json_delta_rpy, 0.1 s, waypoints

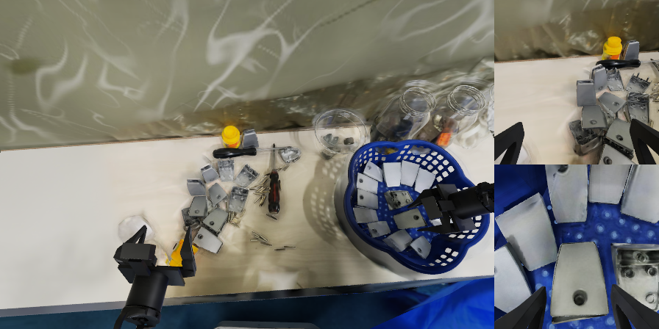R 507 -329 31, -7 44 -90, 98 18 1, 54. L 443 240 144, 93 -3 -36, -3 -100 0, 89. Camera 355 65 677, 41 3 -91, 2 -100 -2

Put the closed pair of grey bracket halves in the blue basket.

{"right": {"position": {"x": 1.4, "y": -3.0, "z": 26.4}, "rotation": {"roll": 0.0, "pitch": 0.3, "yaw": -0.1}, "grip": 0.66}, "left": {"position": {"x": -0.1, "y": 0.0, "z": -0.1}}}
